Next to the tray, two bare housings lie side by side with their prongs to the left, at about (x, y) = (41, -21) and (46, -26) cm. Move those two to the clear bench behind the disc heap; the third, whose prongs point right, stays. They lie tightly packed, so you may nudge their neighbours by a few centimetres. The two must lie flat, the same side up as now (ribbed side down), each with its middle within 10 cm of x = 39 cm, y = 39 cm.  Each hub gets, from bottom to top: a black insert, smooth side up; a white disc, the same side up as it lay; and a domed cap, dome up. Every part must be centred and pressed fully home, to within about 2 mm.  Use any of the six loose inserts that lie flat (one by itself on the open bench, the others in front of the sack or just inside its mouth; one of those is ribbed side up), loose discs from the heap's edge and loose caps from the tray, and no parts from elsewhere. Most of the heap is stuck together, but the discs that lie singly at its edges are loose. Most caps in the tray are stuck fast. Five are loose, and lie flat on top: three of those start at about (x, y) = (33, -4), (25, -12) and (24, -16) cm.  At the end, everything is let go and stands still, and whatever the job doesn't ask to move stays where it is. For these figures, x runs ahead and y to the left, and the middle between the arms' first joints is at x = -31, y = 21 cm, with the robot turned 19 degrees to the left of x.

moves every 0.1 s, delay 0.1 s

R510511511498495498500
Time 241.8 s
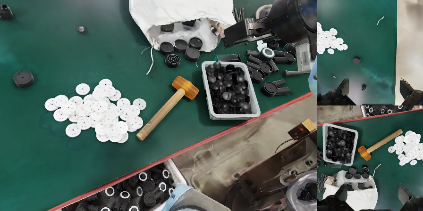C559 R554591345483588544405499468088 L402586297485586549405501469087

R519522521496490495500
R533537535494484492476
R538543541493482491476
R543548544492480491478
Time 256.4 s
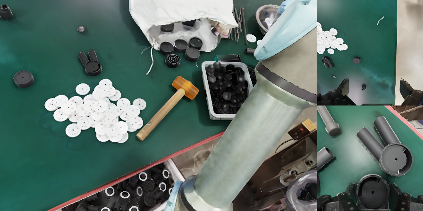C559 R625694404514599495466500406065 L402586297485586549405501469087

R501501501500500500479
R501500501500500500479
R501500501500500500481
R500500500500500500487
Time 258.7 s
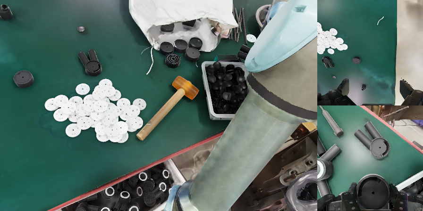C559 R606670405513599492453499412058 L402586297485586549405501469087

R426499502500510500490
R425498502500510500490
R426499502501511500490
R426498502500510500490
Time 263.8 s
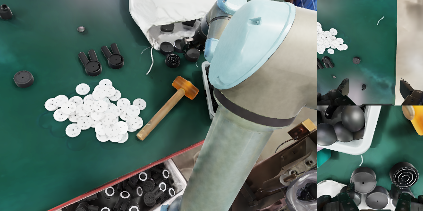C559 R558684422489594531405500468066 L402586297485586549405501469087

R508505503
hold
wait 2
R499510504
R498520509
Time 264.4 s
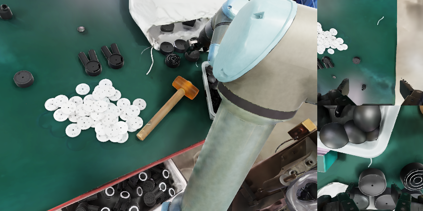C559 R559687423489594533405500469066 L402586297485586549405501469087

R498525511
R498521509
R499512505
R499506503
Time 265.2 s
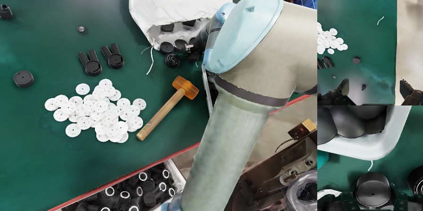C559 R559694426489594533405500469058 L402586297485586549405501469087

R500500501500500500487
R500500500500500500487
hold
R499484500
R498469499
R486457497
R474458494
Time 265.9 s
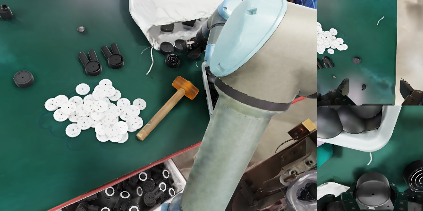C559 R557686426489594533405500469058 L402586297485586549405501469087

R453472490
R441485487
R431497484
R432497484
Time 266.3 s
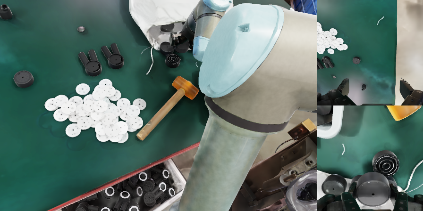C559 R538679421489594533405500469058 L402586297485586549405501469087

R431498484
R431498484
R430499484
R431499485
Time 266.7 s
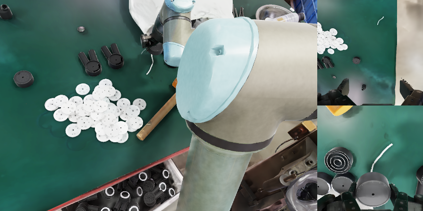C559 R512678414489594533405500469058 L402586297485586549405501469087

R431500485
R432500484
R446508487
R461514491
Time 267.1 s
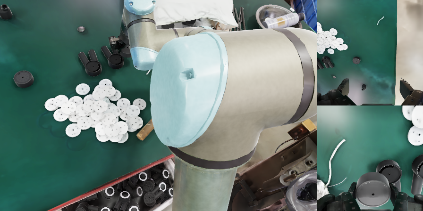C559 R488679408489594533405500469058 L402586297485586549405501469087

R482512497
R493504499
hold
hold
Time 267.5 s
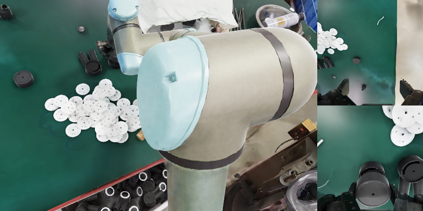C559 R483682407489594533405500469058 L402586297485586549405501469087

R500507501
R500514502
R500517501
R500515500
R500511499
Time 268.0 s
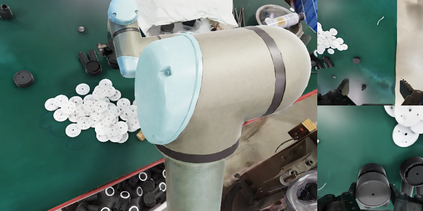C559 R483687407489594533405500469058 L402586297485586549405501469087

R500510499
R501506499
R500504499
R500502499
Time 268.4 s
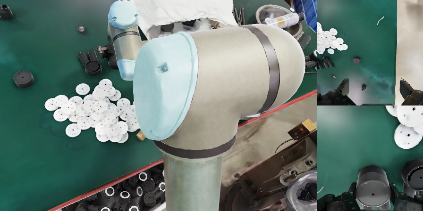C559 R483689407489594533405500469058 L402586297485586549405501469087

R500502499
R501500499499500500514
R501499499499500500508
R500499499499500500508
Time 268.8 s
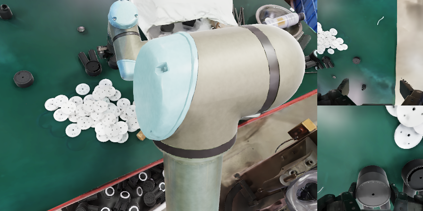C559 R483689407489594532405500469067 L402586297485586549405501469087

R500498501
R500498501
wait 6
R499484500
R499468500
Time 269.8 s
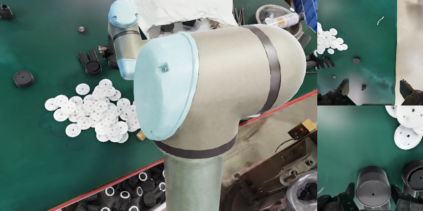C559 R483685407489594532405500469066 L402586297485586549405501469087

R478467492498500499500
R457480484495500499500
R437494477492500498500
R434500476491500497500
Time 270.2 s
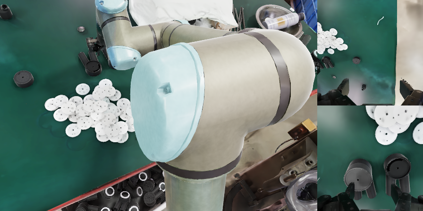C559 R471678403490596527405499469066 L402586297485586549405501469087

R431503474491500497500
R431502474492500497500
R431502474492500497500
R431502474491500497500
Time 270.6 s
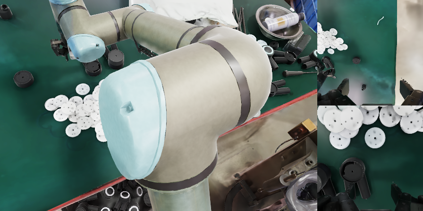C559 R446678393494598517405500468066 L402586297485586549405501469087

R432503474491500497500
R431503474491500498500
R433504474491500497500
R435504475490500497500
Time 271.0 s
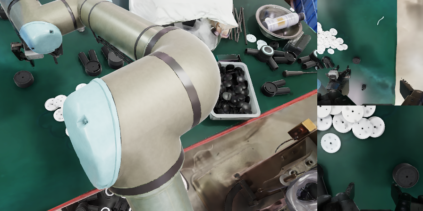C559 R418678382498600504405500468066 L402586297485586549405501469087

R454516481493500498500
R471528488497500499500
R490524495
R495512498
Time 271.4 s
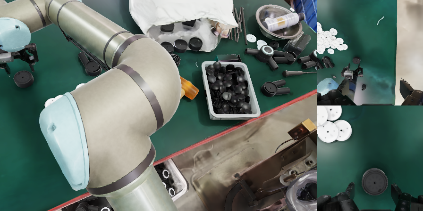C559 R408684378500600500405500468066 L402586297485586549405501469087

hold
R500502499
R500502499
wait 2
R499512500
R499523501
R499526501
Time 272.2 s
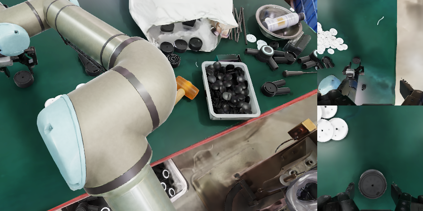C559 R408690378500600500405500468066 L402586297485586549405501469087

R500522501
R500513500
R500508500
R500502500500500500479
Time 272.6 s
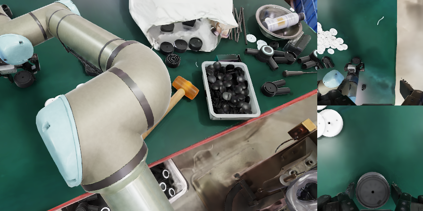C559 R407694378500600500405500468065 L402586297485586549405501469087

R500502500500500500479
R500500500500500500481
R500500500500500500487
R500500500500500500487
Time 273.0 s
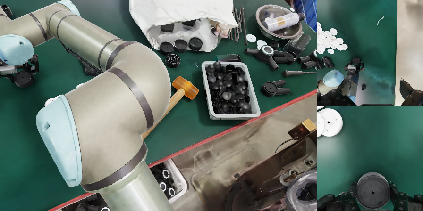C559 R408694378500600500405500468058 L402586297485586549405501469087

R500500500500500500487
R503483501
R506465502
R522454507
R536457512
R557473517
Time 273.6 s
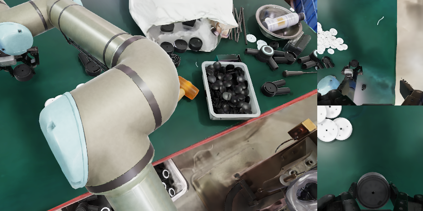C559 R414682380500600500405500469058 L402586297485586549405501469087

R566486521
R574496523
R574497523
R574497523
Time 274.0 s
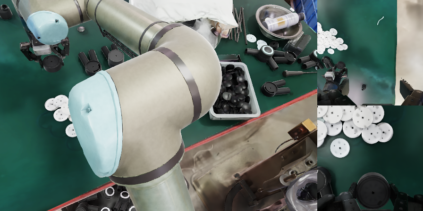C559 R440679388500600500405500469058 L402586297485586549405501469087

R573497523
R559504518
R544511513
R521510507
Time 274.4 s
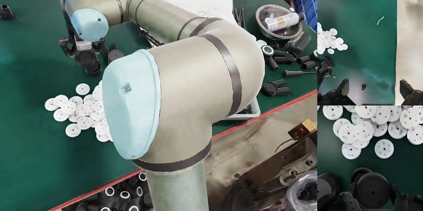C559 R463682395500600500405500469058 L402586297485586549405501469087

R509503504
R500498501
R500498501
R500498501
R500498501
R500498501
hold
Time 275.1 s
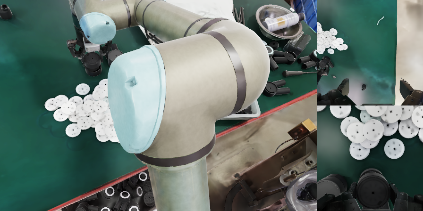C559 R464682396500600500405500468058 L402586297485586549405501469087

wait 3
R500507500
R500514500
R500518499
R501517499
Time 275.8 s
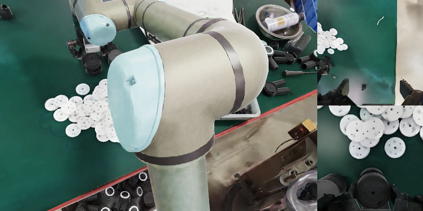C559 R464685396500600501405500468058 L402586297485586549405501469087

R501513499
R500512499
R500508499
R500505499
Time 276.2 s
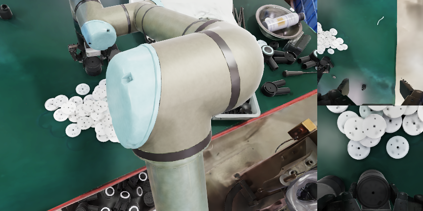C559 R464688396500600501405500468058 L402586297485586549405501469087

R500503499
R500503499
R500502499499500500514
R500500499499500500508
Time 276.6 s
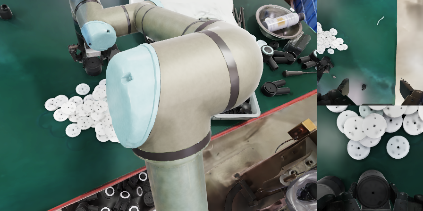C559 R464688396499600500405500468062 L402586297485586549405501469087

R500500499499500500508
hold
hold
hold
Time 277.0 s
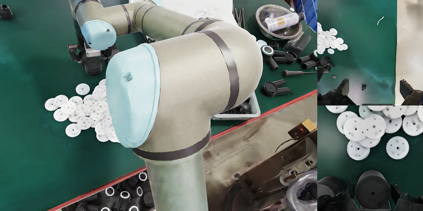C559 R464688396500600500405499468066 L402586297485586549405501469087

hold
R500487498
R499474495
R492474477501493500490
R486486460501486500490
R483498448500480500491
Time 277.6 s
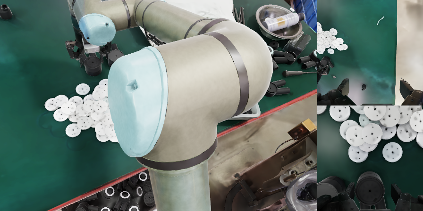C559 R461682387500600500409500458056 L402586297485586549405501469087

R484502450500479500500
R488514465500486500500
R492524479501494500500
R498519493
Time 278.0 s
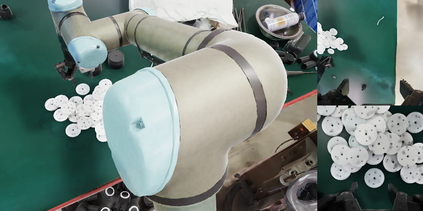C559 R457687375500600500417500445056 L402586297485586549405501469087

R499509496
hold
hold
R500511499
R500521499
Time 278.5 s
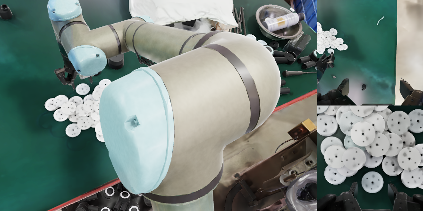C559 R457688374500600500417500445056 L402586297485586549405501469087

R500524499
R500519499
R500512499
R500508499
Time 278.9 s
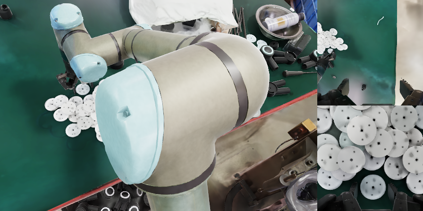C559 R457695374500600500417500445056 L402586297485586549405501469087

R500504499
R500502499
hold
hold
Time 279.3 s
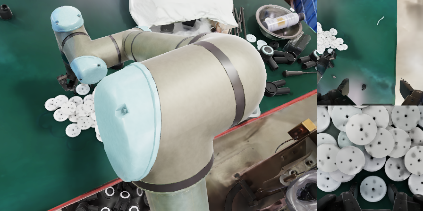C559 R457696374500600500416500445056 L402586297485586549405501469087

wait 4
R500501500500500500482
R500500500500500500482
R500500500500500500483
R501498499499500500492
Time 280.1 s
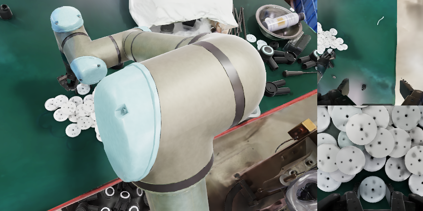C559 R458696374500600501416500445047 L402586297485586549405501469087

R500499500499500500492
R500498500500500500492
R500498501
hold
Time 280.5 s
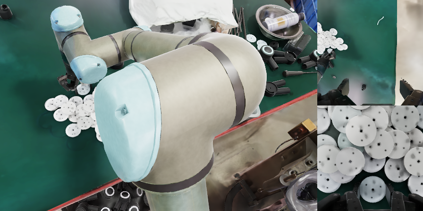C559 R458696374500600500416500445047 L402586297485586549405501469087

R500498501
R500498501
hold
hold
hold
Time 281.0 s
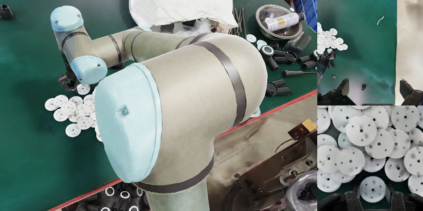C559 R458696374500600500416500445047 L402586297485586549405501469087

hold
R500484501
R500467501
R503453510
R506452518
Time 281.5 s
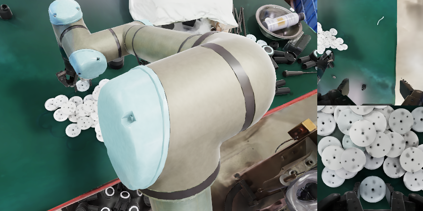C559 R458686375500600500416500445047 L402586297485586549405501469087

R512464540
R517477555
R516499553
R512513538
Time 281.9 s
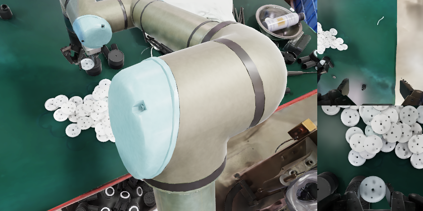C559 R463676392500600501416500445047 L402586297485586549405501469087

R505515517
R503507508
hold
hold
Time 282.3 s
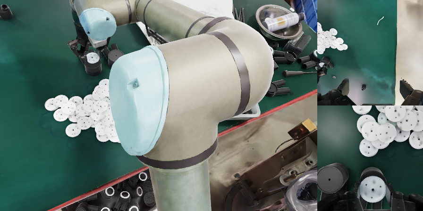C559 R464679396500600500416500445047 L402586297485586549405501469087

R499507500
R498512500
R499516499
R499515499
R500513499
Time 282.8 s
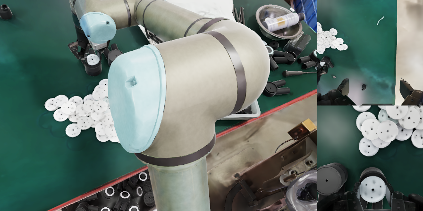C559 R464683397500600501416500445047 L402586297485586549405501469087

R499510499
R500507499
R500504499
R500504499
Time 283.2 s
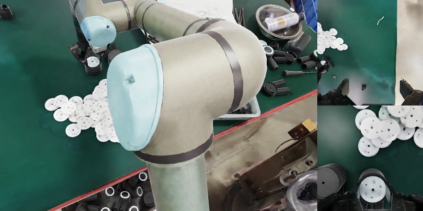C559 R464685397500600501416500445047 L402586297485586549405501469087

R500503499
R500502499499500500520
R500500499499500500520
R500501499499500500520
R500501500500500500509
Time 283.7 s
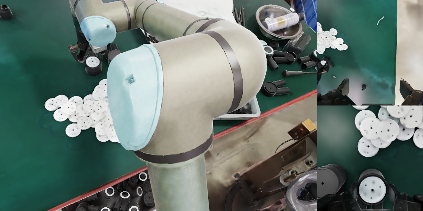C559 R464685396500600500416500445067 L402586297485586549405501469087

hold
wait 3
R504490496
R509479493
R516479488500511500500
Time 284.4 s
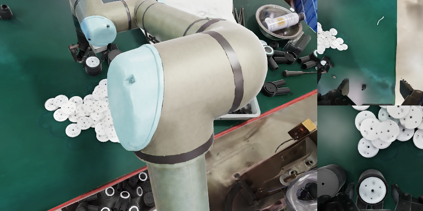C559 R465682395500600500417500445067 L402586297485586549405501469087

R519489486500522500500
R526497479500532500490
R532498475500533500490
R536498472501534500491
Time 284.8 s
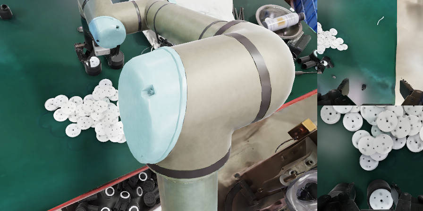C559 R474680388500600500403500475056 L402586297485586549405501469087

R536498473501533500500
R536498472501533500500
R537498472500533500500
R536498472500534500500
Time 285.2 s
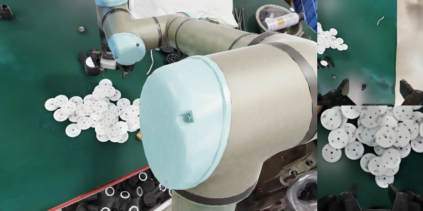C559 R488680378500600500402500517056 L402586297485586549405501469087

R536498472500534500500
R535498473500533500500
R534499474501533500500
R526502480501528500500
